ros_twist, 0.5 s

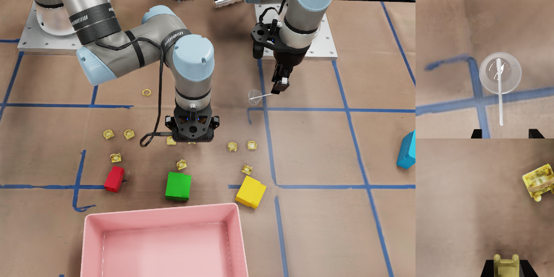R 424 30 26, 0 0 -100, 0 -100 0, 21. L 294 256 85, 0 -2 -100, -99 16 -1, 36. Camera 866 16 804, -49 6 -87, 2 100 6

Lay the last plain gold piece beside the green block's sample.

right_twist: {linear: {x: 0.000, y: 0.001, z: -0.014}, angular: {x: 0.00, y: 0.00, z: 0.00}}
right_gripper: {position: 0.011}
left_twist: {linear: {x: 0.000, y: -0.019, z: -0.053}, angular: {x: 0.02, y: 0.00, z: -0.02}}
left_gripper: {position: 0.026}
